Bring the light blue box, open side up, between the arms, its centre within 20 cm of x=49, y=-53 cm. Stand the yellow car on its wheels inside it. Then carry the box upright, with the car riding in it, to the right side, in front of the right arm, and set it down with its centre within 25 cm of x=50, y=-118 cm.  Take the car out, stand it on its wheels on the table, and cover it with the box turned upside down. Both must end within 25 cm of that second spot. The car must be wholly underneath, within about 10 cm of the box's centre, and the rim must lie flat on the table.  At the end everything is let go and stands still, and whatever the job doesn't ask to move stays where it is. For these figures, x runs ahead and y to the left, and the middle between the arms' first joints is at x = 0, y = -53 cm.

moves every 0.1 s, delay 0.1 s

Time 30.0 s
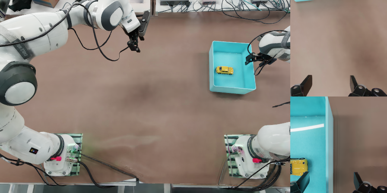C570 R658740389488599503598513488085e644600298 L489700393530595492476500403070e398608305

R483454487494526501500
R479473486493530501500
R475487486492532501500
R473496486491533501500
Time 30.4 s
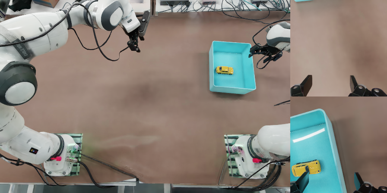C570 R655730389486599504591514461085e643597291 L489700393530595492476500403070e398608305

R471498486491533501500
R471498487491533501500
R471498487492533501500
R472498488492533501500
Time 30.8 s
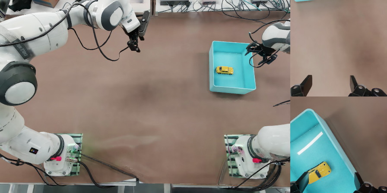C570 R648731389486599503573512432085e642597291 L489700393530595492476500403070e398608305

R472499488492534502500
R472499489492534502500
R471499490493534502500
R470499490493534502500
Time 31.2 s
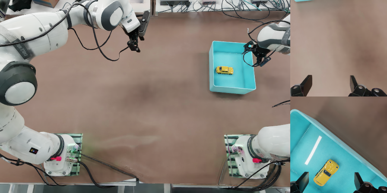C570 R643731389485599502546509412085e641597291 L489700393530595492476500403070e398608305

R470500491493534502500
R471500491494533502500
R472500492494532502500
R475500493495528502500
